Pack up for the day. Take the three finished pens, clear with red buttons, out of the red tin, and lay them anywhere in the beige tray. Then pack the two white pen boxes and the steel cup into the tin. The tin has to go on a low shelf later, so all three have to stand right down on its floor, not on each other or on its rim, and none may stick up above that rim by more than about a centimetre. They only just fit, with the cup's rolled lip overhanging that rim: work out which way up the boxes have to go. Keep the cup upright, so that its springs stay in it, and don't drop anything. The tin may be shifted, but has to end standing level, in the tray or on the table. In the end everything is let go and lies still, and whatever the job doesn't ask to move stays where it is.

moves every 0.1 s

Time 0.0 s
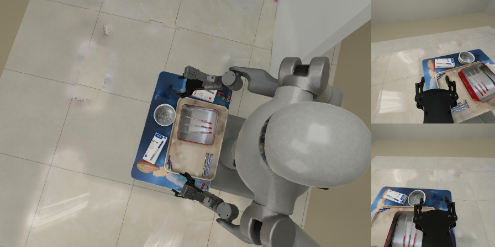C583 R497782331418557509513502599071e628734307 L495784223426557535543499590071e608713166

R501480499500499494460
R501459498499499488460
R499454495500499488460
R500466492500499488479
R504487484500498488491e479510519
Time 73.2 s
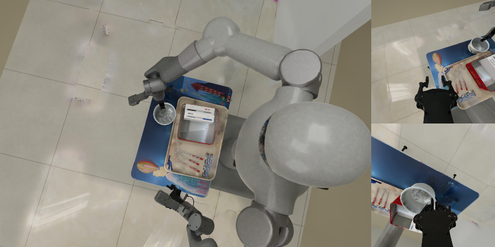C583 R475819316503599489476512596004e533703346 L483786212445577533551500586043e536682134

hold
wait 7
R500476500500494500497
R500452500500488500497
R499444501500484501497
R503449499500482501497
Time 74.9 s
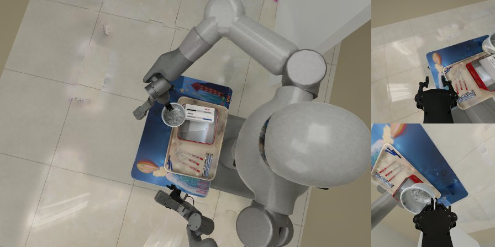C583 R485796308507599491438511578004e532684354 L483786212445577533551500586043e536682134

R530512478499488499497
R521509485500492499497
R521509485500492500497e494496493
R525511482500490500497e493496492
R529511481500488499497
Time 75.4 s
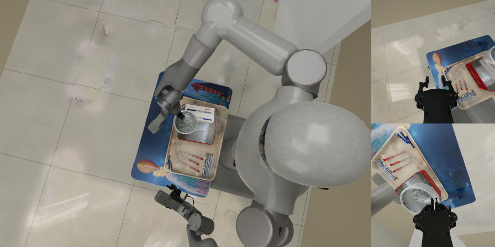C583 R497801299509599492425512566004e530684352 L483786212445577533551500586043e536682134

R520508486500491500497
R518508488500493499497
R516508488500494499497
R516507489500494500497
R513506491500495500497e496499494
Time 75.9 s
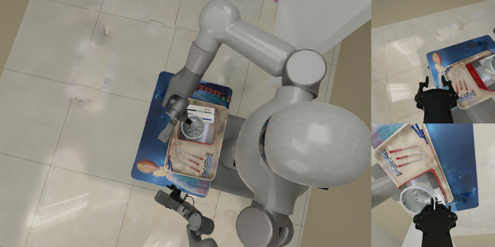C583 R504804292510599493418512556004e529686349 L483786212445577533551500586043e536682134

R511505493500496499497e495498493
R508503495500497500497
R507503496500498500497
R507503496500498500497
R507504496500497499497
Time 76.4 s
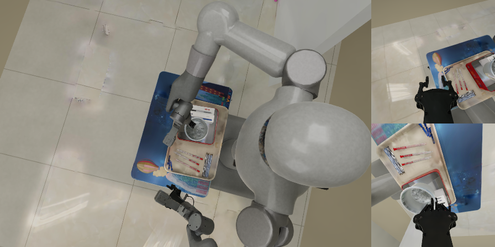C583 R507805290510599494415512552004e527686348 L483786212445577533551500586043e536682134

R507504496
R505503497
R503502499
R503501499
R502501500
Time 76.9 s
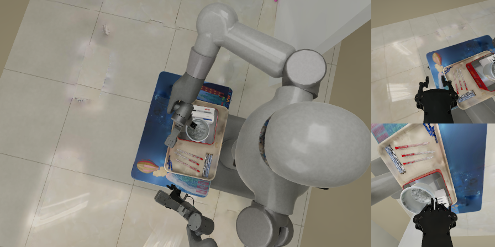C583 R509806289511599494415512551004e527687347 L483786212445577533551500586043e536682134

R502501500
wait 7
R500515501500499500497
R499530501
R501523501
R501523499
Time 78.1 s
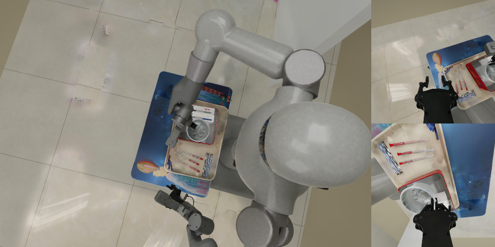C583 R509814289511599494414512550004e527691344 L483786212445577533551500586043e536682134

R498530497e504527491
R502523498e505523495
R504512497
R499508498
R499510498
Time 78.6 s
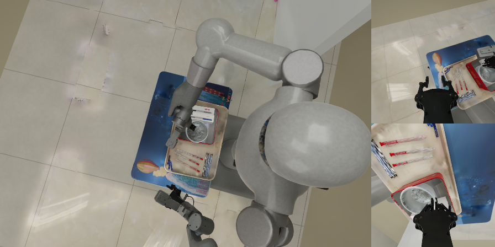C583 R508823288511599494414512550004e528699342 L483786212445577533551500586043e536682134

R500510498
R500506498500500500517
R500502498500500500517e503505501
R500500499500500500514e503504502
hold
